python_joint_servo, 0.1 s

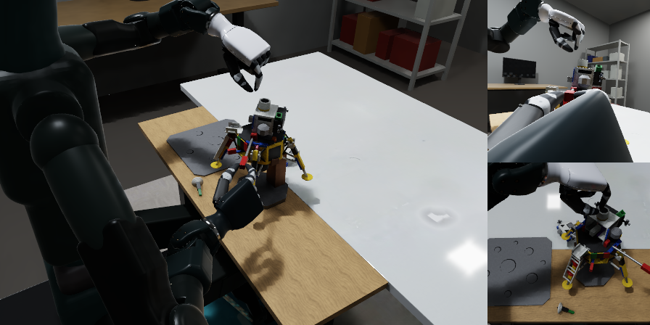R joints -10 -55 55 -33 10 -2 -52, 342 -165 218, 57 75 34, 78 -62 6, 11, tips -31 66 212, -23 95 206, -28 67 143, -46 80 131, -69 90 130. L joints -80 34 -48 -4 14 -2 -43, 451 -40 318, -1 -48 -87, 61 -70 38, 4, tips 10 82 216, 3 108 212, 16 74 153, 34 84 140, 58 94 142. Camera -34 -789 747, 42 69 -58, 85 -52 -1
right.servo_j([-0.176, -0.955, 0.963, -0.571, 0.181, -0.036, -0.911])
right.gripper.move(0.011)
right.move_thumb(-0.031, 0.066, 0.212)
right.move_index(-0.023, 0.095, 0.206)
right.move_middle(-0.028, 0.067, 0.143)
right.move_ring(-0.046, 0.080, 0.131)
right.move_little(-0.069, 0.090, 0.130)
left.servo_j([-1.397, 0.598, -0.846, -0.072, 0.252, -0.028, -0.742])
left.gripper.move(0.004)
left.move_thumb(0.010, 0.082, 0.216)
left.move_index(0.003, 0.108, 0.212)
left.move_middle(0.016, 0.074, 0.153)
left.move_ring(0.034, 0.084, 0.140)
left.move_little(0.058, 0.094, 0.142)

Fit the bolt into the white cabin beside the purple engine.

right.gripper.move(0.000)
right.move_index(-0.023, 0.096, 0.206)
left.servo_j([-1.525, 0.515, -0.924, 0.038, 0.296, -0.038, -0.831])
left.gripper.move(0.000)
